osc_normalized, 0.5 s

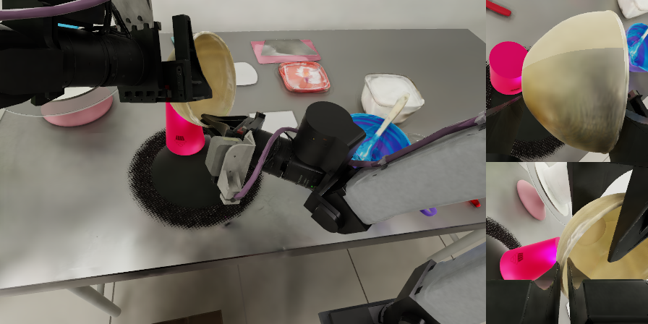R 319 -42 176, 51 86 4, 39 -28 88, 5. L 348 -9 219, 61 -63 -48, -51 -78 37, 85. Camera -15 -19 502, 59 -16 -79, -17 -98 8

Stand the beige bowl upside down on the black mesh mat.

[0.000, 0.000, 0.000, 0.000, 0.000, 0.000, 1.00, 0.003, 0.002, 0.000, 0.000, 0.000, 0.000, -0.95]
